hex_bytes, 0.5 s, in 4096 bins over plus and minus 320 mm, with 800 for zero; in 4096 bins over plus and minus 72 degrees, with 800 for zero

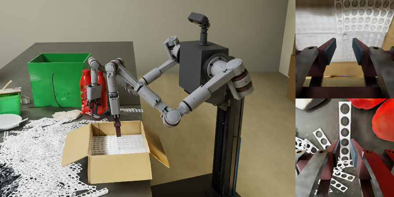R -334 802 1925, -8 99 8, 71 0 70, 20. L -139 696 1442, 8 100 3, -12 -2 99, 34. Camera 839, 0 34 94, 100 0 0

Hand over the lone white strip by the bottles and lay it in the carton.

8027FF7EC7FA7FA7FDC9F7FC8047EB8008008008D3
